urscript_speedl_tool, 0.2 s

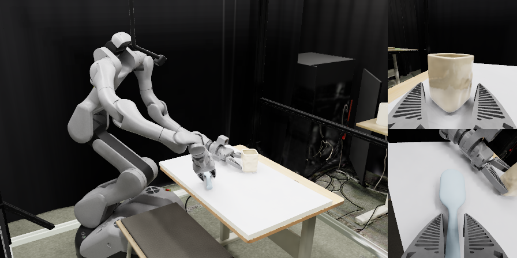R 73 846 1614, 20 79 58, 97 -26 2, 47. L 287 844 1766, 75 12 -65, -66 0 -75, 119. Camera 880, 0 34 94, 100 0 0

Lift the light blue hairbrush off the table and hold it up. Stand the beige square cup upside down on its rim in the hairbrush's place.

speedl(in_tool([-0.001, 0.002, 0.010, 0.00, 0.00, 0.00]), a=5) # right
rq_move(154) # right
speedl(in_tool([0.000, -0.001, 0.011, 0.00, 0.00, 0.00]), a=5) # left
rq_move(3) # left
